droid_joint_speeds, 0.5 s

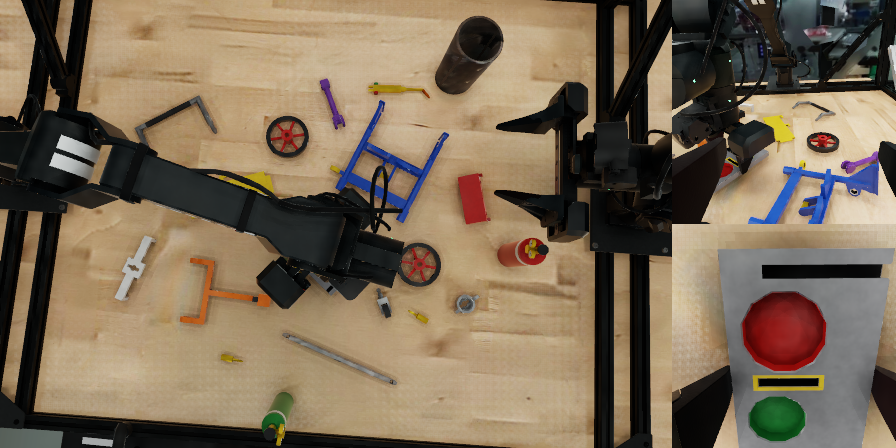R joints -12 138 113 -65 0 27, 99 -11 21, 0 -1 -100, 77 -64 1, 72. L joints -10 2 1 -1 -11 3, -16 216 185, -1 -100 -6, -100 2 -6, 80. Camera 148 21 756, -12 -1 -99, -7 100 0

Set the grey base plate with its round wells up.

[-0.01, -0.26, -0.40, 0.12, -0.01, -0.04, 0.62, 0.00, 0.00, 0.00, 0.00, 0.00, 0.00, 0.00]
